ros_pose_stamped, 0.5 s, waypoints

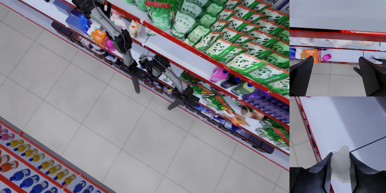R 168 240 156, 47 81 -35, 88 -46 12, 30. L 192 513 631, 83 1 -56, -1 -100 -2, 87. Camera -335 -48 1588, 15 8 -99, 46 -89 0
right_pose: {position: {x: 0.1679, y: 0.2403, z: 0.1563}, orientation: {x: -0.685, y: -0.455, z: -0.510, w: 0.253}}
right_gripper: {position: 0.0298}
left_pose: {position: {x: 0.1923, y: 0.5129, z: 0.6311}, orientation: {x: -0.882, y: 0.007, z: -0.471, w: 0.007}}
left_gripper: {position: 0.0870}

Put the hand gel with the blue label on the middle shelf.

right_pose: {position: {x: 0.1509, y: 0.2173, z: 0.2863}, orientation: {x: -0.666, y: -0.432, z: -0.522, w: 0.314}}
right_gripper: {position: 0.0176}
left_pose: {position: {x: 0.1923, y: 0.5128, z: 0.6312}, orientation: {x: -0.882, y: 0.007, z: -0.471, w: 0.007}}
